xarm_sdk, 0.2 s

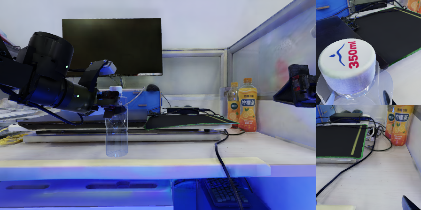R 242 -282 143, 97 7 -23, 7 -100 -3, 88. L 361 90 114, 81 -50 -29, -53 -85 0, 51. Camera -35 -22 143, 100 1 -4, 1 -100 -1
right.set_servo_cartesian([241.7, -282.5, 142.6, -172.2, -76.6, -3.7])
right.set_gripper_position(850)
left.set_servo_cartesian([360.9, 89.6, 114.0, 179.9, -73.0, -31.7])
left.set_gripper_position(496)

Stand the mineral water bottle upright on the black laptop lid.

right.set_servo_cartesian([241.8, -282.5, 142.7, -172.2, -76.6, -3.7])
left.set_servo_cartesian([360.4, 89.3, 123.0, 180.7, -73.6, -32.5])
left.set_gripper_position(103)
